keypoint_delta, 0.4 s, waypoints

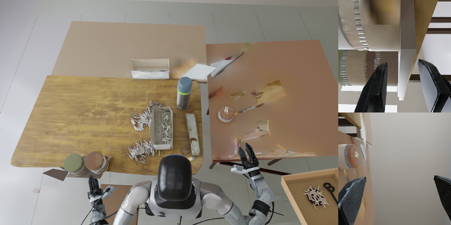R 344 922 305, -28 -11 96, 3 -99 -10, 79. L -372 1052 191, -33 -2 94, -1 100 2, 33. Camera 1093, 0 89 47, 100 0 0

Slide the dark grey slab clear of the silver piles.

R503512494504534491498523513 L506499484502512500501503503
